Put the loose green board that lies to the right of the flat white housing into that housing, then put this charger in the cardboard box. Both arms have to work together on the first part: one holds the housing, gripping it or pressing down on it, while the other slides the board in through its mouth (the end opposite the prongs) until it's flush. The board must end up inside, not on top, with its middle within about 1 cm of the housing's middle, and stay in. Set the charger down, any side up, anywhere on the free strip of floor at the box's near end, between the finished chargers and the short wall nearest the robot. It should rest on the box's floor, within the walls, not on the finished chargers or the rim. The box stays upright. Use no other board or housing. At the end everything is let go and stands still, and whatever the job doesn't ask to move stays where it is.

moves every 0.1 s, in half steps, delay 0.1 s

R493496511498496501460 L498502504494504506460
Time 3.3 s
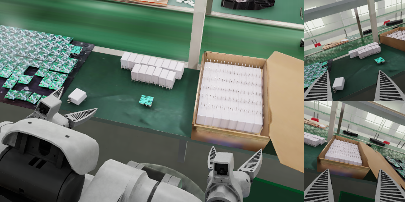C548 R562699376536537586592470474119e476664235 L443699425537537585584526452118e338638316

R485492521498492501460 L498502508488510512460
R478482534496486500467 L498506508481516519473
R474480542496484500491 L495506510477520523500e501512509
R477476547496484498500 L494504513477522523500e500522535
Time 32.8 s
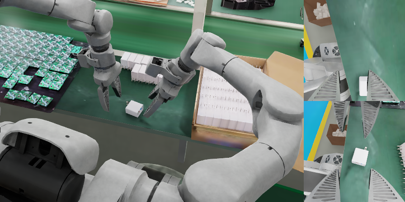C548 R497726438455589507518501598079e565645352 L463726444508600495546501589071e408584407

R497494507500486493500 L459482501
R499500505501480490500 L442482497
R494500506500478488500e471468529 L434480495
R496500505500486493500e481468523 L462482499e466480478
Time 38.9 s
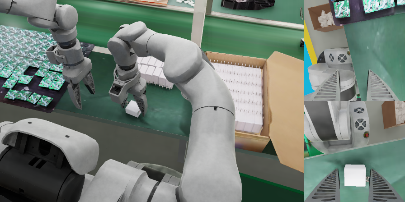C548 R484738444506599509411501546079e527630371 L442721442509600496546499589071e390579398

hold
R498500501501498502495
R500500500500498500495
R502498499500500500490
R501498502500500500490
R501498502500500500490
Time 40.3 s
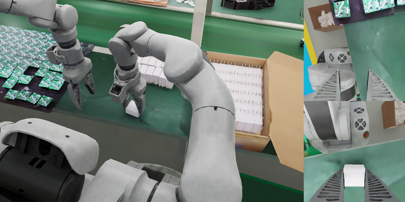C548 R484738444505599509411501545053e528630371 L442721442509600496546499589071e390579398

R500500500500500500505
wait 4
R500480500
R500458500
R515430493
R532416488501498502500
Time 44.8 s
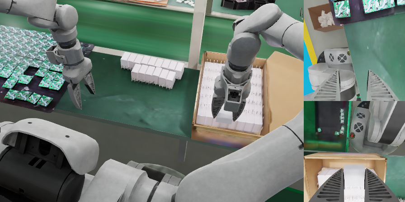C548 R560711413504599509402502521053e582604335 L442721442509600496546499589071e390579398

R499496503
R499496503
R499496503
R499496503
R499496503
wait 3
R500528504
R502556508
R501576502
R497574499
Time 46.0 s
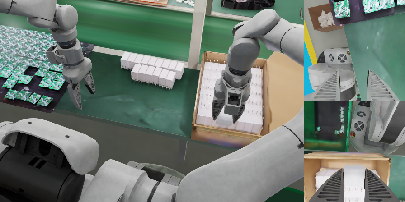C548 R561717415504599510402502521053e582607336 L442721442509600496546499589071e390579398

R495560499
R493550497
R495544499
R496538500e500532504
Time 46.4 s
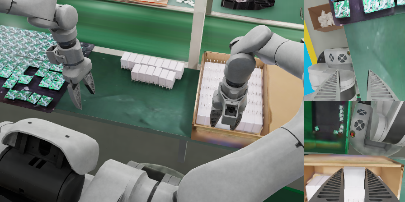C548 R561728415504599510402502521053e582613337 L442721442509600496546499589071e390579398

R497530499e500528504
R501528495
R501522497
R500518500
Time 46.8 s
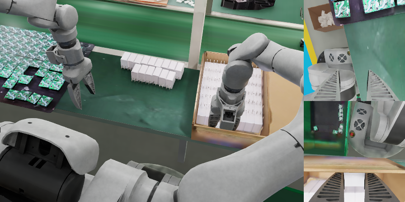C548 R560733415503599510402501521053e582617337 L442721442509600496546499589071e390579398

R500516500
R500516500
R500514500
R500514500
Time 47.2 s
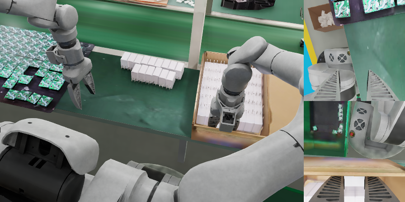C548 R560735415503599510402501521053e582618337 L442721442509600496546499589071e390579398

R500512500
R500508500
R500506500
R500504500
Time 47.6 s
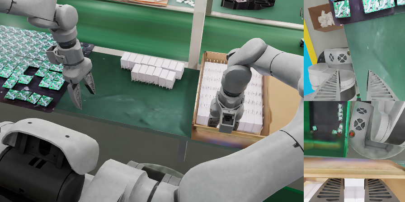C548 R560737415503599510402501521053e582619338 L442721442509600496546499589071e390579398

R500504500
R500504500
R500504500
R500504500
R500504500
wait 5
R500504500500500500519
R500504500500500500519
R500502500500500500511
hold
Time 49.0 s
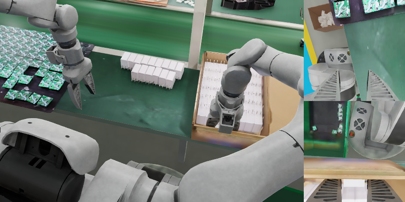C548 R560737415503599510402501521070e582619338 L442721442509600496546499589071e390579398

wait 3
R500478500
R500456500
R497426499
R496406498
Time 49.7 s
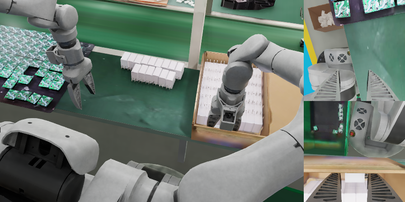C548 R561732415504599510402502521070e582616337 L442721442509600496546499589071e390579398

R498396501
R498396501
R501412502e499472494
R503428501e500480496
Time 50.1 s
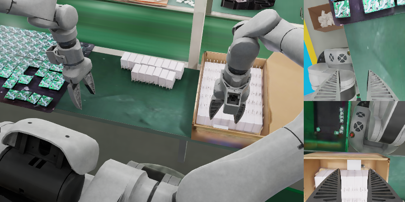C548 R560713415504599510402501521070e582607336 L442721442509600496546499589071e390579398

R501462497
R497484499
R496494498
R496494498
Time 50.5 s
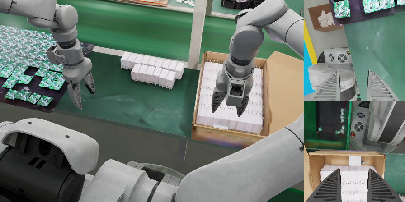C548 R561706415504599510402502521070e582605335 L442721442509600496546499589071e390579398

R496496498
R496496498
R496496498
R496496498
R496496498
R496496498
R497496499
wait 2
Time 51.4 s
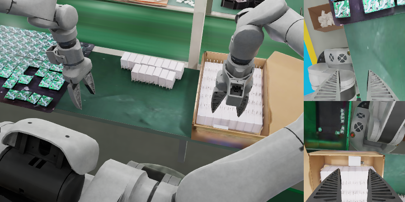C548 R560706415504599510402501521070e582605335 L442721442509600496546499589071e390579398

hold
hold
hold
hold
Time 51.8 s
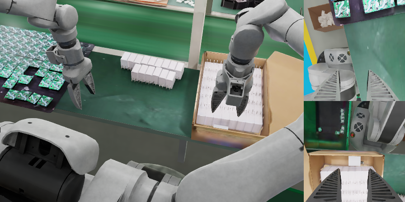C548 R560706415503599510402501521070e582605335 L442721442509600496546499589071e390579398

hold
hold
hold
hold
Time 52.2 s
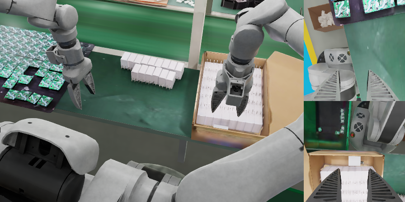C548 R560706415503599510402501521070e582605335 L442721442509600496546499589071e390579398

hold
hold
hold
hold
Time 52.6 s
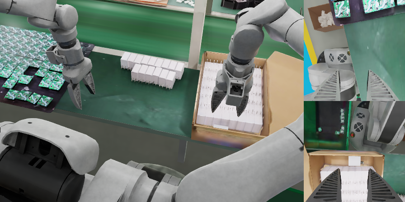C548 R560706415503599510402501521070e582605335 L442721442509600496546499589071e390579398

done
